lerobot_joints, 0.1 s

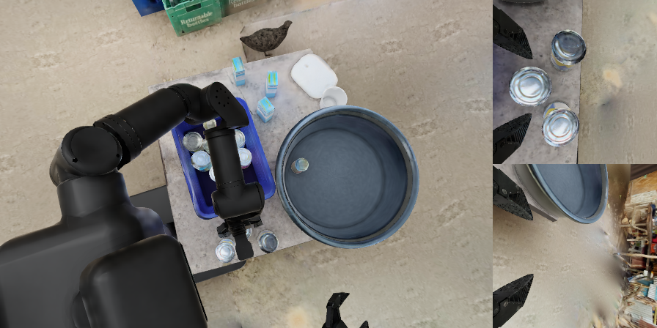R joints 7 -8 -19 -116 12 46 41, 482 -348 205, 78 19 -59, 25 -97 1, 95. L joints 127 152 80 -117 54 63 13, 192 -36 76, 1 -34 -94, -100 0 -1, 95. Camera 239 81 1113, 4 11 -99, 95 -30 1
{"right_j1.pos": 7.1, "right_j2.pos": -7.8, "right_j3.pos": -18.9, "right_j4.pos": -115.6, "right_j5.pos": 11.7, "right_j6.pos": 46.5, "right_j7.pos": 40.9, "right_grip.pos": 100, "left_j1.pos": 127.3, "left_j2.pos": 152.0, "left_j3.pos": 79.8, "left_j4.pos": -116.9, "left_j5.pos": 54.3, "left_j6.pos": 62.8, "left_j7.pos": 12.6, "left_grip.pos": 100}

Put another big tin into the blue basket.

{"right_j1.pos": 7.1, "right_j2.pos": -7.8, "right_j3.pos": -18.9, "right_j4.pos": -115.6, "right_j5.pos": 11.7, "right_j6.pos": 46.5, "right_j7.pos": 40.9, "right_grip.pos": 100, "left_j1.pos": 127.5, "left_j2.pos": 152.1, "left_j3.pos": 79.3, "left_j4.pos": -116.2, "left_j5.pos": 53.8, "left_j6.pos": 62.2, "left_j7.pos": 12.3, "left_grip.pos": 100}
